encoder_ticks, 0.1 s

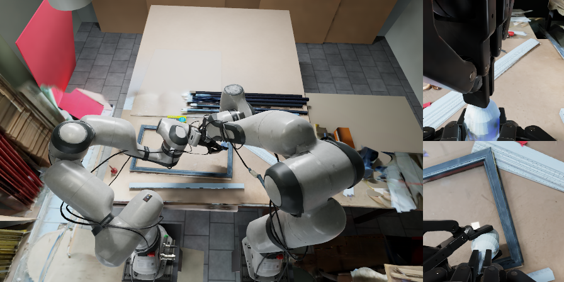R joints 14 -3 8 -140 1 137 40, 441 -73 183, 0 0 -100, -35 -94 0, 11. L joints 59 64 -73 -144 -19 171 110, 440 -78 127, 0 -88 -47, -100 0 0, 37. Camera -136 9 1169, 50 -1 -87, 2 -100 3
2206,2016,2136,455,2062,3603,2508,11,2720,2772,1222,412,1830,3993,3305,37

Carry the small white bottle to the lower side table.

2205,2010,2135,453,2065,3603,2557,0,2718,2771,1222,414,1829,3993,3305,0
